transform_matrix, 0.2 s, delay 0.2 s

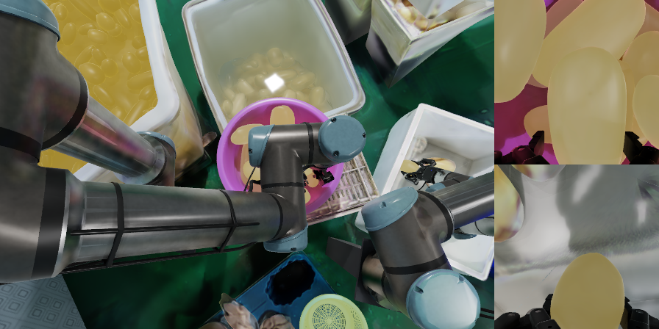R 465 -567 87, 34 43 -84, -85 52 -8, 68. L 257 -43 695, 9 7 -99, 79 60 12, 87. Camera 81 12 1414, 17 16 -97, 22 -97 -12
right matrix: -0.403 -0.850 0.340 0.465 -0.740 0.521 0.426 -0.567 -0.539 -0.080 -0.838 0.087; gripper: 0.068
left matrix: -0.609 0.788 0.092 0.257 0.793 0.605 0.074 -0.043 0.002 0.118 -0.993 0.695; gripper: 0.087

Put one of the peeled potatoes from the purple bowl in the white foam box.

right matrix: -0.403 -0.850 0.338 0.465 -0.736 0.521 0.432 -0.566 -0.543 -0.075 -0.836 0.082; gripper: 0.088
left matrix: -0.609 0.788 0.092 0.258 0.793 0.604 0.074 -0.040 0.002 0.118 -0.993 0.692; gripper: 0.047
